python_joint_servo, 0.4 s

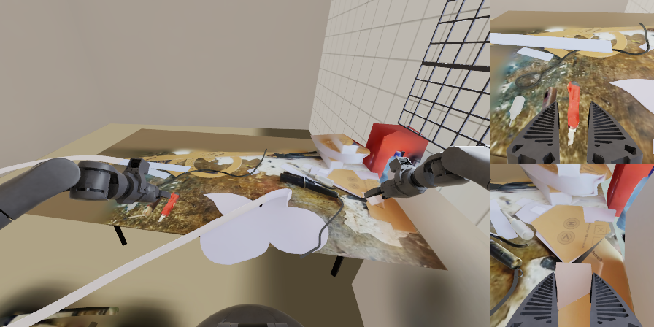R joints -31 -58 -28 -68 59 -56 4, 542 -532 58, 61 -4 -79, -6 -100 0, 65. L joints 60 67 11 -111 -91 49 33, 480 353 104, 70 -4 -71, -5 -100 0, 56. Base. Camera -119 26 599, 86 0 -50, 0 -100 1
right.servo_j([-0.548, -1.020, -0.488, -1.180, 1.026, -0.975, 0.070])
right.gripper.move(0.065)
left.servo_j([1.049, 1.165, 0.191, -1.946, -1.597, 0.850, 0.577])
left.gripper.move(0.056)
base.move(0.000, 0.000, 0.000)

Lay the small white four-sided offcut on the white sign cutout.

right.servo_j([-0.543, -1.027, -0.481, -1.192, 1.034, -0.991, 0.063])
right.gripper.move(0.024)
left.gripper.move(0.058)
